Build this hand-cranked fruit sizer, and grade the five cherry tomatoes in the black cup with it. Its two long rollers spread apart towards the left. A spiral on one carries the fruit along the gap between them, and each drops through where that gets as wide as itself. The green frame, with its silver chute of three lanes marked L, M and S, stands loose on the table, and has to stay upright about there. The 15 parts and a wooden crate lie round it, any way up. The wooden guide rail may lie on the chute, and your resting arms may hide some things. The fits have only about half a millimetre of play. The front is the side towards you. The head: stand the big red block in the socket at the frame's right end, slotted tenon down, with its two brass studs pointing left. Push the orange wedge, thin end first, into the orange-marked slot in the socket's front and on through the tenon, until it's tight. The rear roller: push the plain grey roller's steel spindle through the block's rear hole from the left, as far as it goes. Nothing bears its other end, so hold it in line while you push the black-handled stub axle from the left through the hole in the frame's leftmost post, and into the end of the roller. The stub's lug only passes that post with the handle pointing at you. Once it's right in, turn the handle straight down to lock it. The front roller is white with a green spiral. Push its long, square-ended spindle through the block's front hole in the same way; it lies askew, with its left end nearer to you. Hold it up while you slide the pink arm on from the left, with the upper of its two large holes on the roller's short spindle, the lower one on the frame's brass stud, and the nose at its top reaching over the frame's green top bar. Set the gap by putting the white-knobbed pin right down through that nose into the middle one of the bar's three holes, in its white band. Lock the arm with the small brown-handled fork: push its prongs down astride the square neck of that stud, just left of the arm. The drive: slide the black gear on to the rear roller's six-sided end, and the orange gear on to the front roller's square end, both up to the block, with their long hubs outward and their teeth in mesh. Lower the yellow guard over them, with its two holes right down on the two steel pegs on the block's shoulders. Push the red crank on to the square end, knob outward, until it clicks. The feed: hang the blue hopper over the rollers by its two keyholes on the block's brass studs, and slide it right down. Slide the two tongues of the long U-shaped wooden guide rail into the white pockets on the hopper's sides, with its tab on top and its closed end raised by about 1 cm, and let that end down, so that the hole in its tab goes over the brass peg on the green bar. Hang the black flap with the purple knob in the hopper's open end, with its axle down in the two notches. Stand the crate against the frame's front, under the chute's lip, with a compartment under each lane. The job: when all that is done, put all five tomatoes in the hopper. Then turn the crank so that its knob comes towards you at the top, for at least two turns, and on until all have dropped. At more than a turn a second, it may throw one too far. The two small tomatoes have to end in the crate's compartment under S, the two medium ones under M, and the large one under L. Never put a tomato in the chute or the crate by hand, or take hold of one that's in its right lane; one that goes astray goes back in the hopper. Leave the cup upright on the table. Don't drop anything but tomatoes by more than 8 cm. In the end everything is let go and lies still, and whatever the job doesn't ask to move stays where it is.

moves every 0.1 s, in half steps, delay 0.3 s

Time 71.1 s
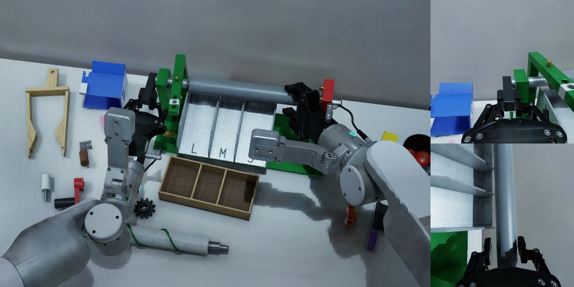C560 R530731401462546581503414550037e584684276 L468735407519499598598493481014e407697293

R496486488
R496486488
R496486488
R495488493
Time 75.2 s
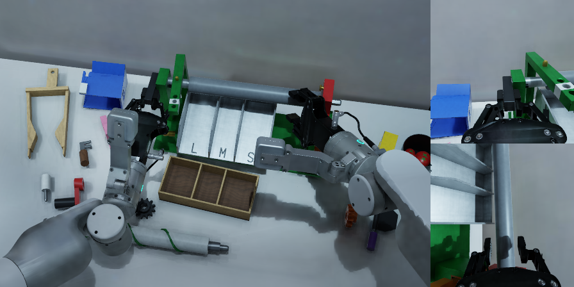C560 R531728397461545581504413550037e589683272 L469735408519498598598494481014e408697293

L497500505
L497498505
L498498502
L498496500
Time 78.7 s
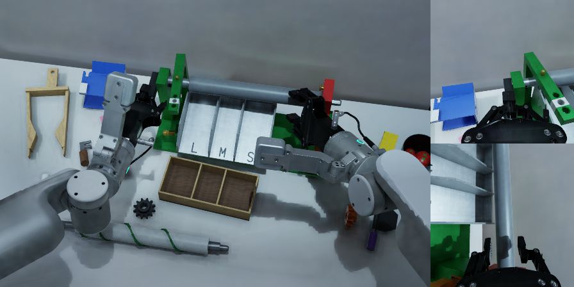C560 R531728397461545581504413550037e589683272 L468729406524525594597500475000e398684293

L494498503
L496498503
L496498503
hold
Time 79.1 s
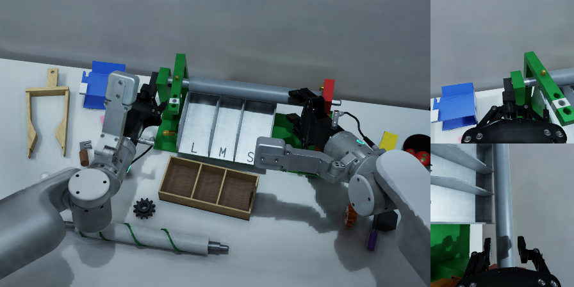C560 R531728397461545581504413550037e589683272 L468730407524525594597500475000e398684293

hold
L500516500
L500530500
L504542499
L506542501
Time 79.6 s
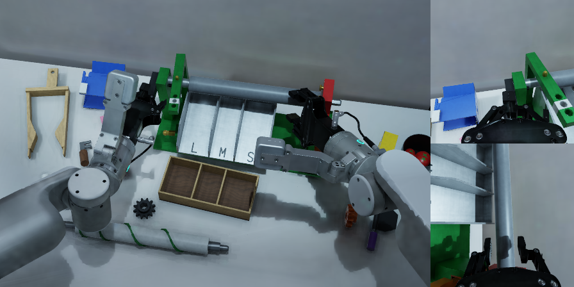C560 R531728397461545581504413550037e589683272 L467729407523525594597500476000e399685293

L507540507
L508540513
L508538513
L506534511
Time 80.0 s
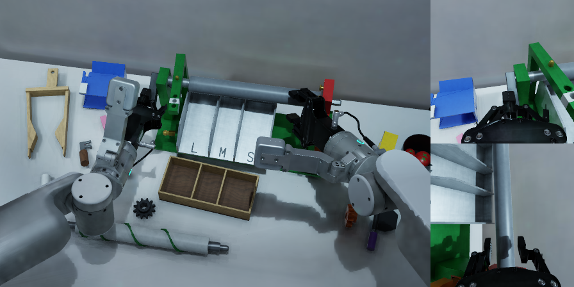C560 R531728397461545581504413550037e589683272 L468737408523525594597500476000e402687294

L505526507
L505522505
L505520503
L505520503
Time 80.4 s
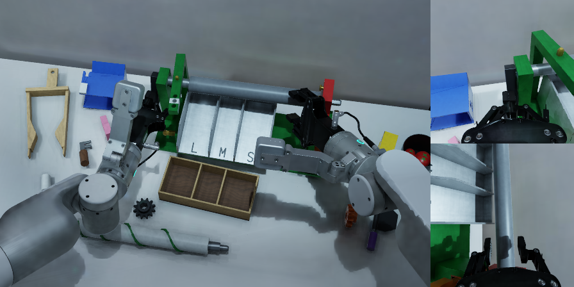C560 R531728397461545581504413550037e589683272 L469742411523525594597500476000e405690295

L504514501
L505514503
L505514505
L505514503
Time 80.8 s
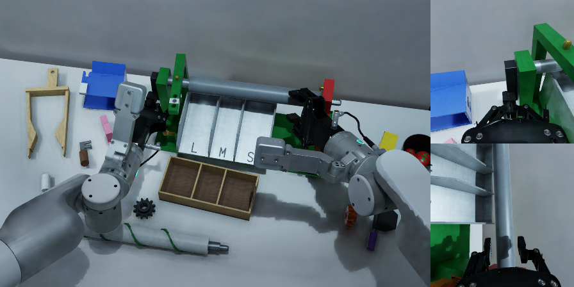C560 R531728397461545581504413550037e589683272 L469744412523525594597500476000e408692295

L504510499
L504506497
L504504497
L504504497
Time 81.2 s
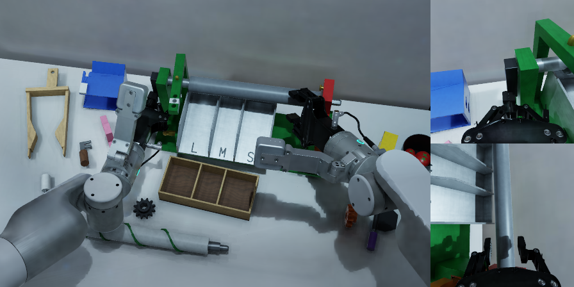C560 R531728397461545581504413550037e589683272 L470746414523525594597500476000e410693296

L504504497
hold
hold
hold
L492494471498502500500
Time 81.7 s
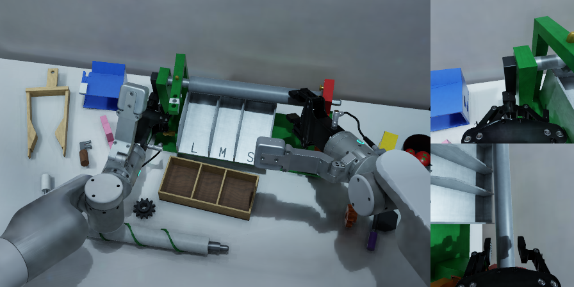C560 R531728397461545581504413550037e589683272 L470747413523525594597500476000e409693295

L486490444
L488490457
L495492454490504501540
L491492439485506506540
L489490455489504506540
L495496452483506507524
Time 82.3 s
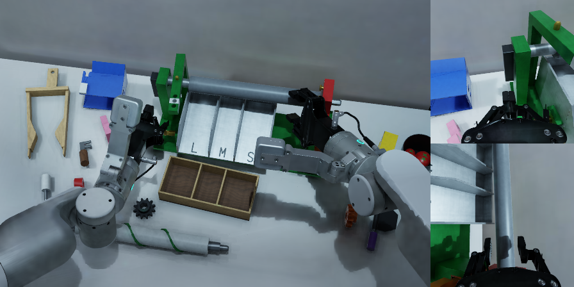C560 R531728397461545581504413550037e589683272 L468746405524528593597500475004e402690293

L495500436471510510511
L494492458483506507500
L496490460483506507500e473486484
L497502438472510512500e471482480
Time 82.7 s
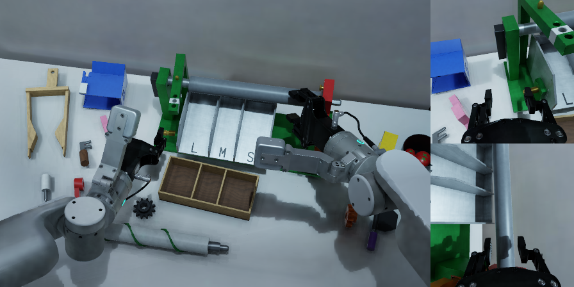C560 R531728397461545581504413550037e589683272 L467747393526542587596501471048e394686290

L496494458481506507500
L496490462483506507500
L493498442473510510500
L496490462483508507500
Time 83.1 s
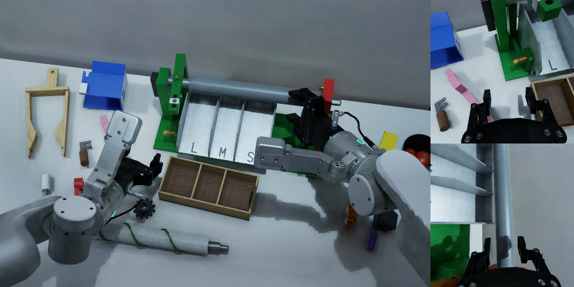C560 R531728397461545581504413550037e589683272 L466747383528557577594502465050e387681286

L496488462483506507500
L496498446475508510500
L496492462483508509500
L498494472487506506500
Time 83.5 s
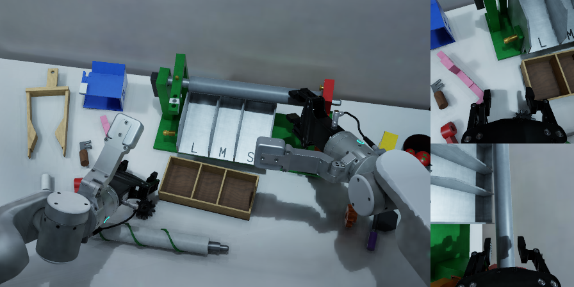C560 R531728397461545581504413550037e589683272 L465748373528570566592501460050e385677285

L497500468485506506500
L498498472485506506500
L497496480489504506500
L501502494494502503500
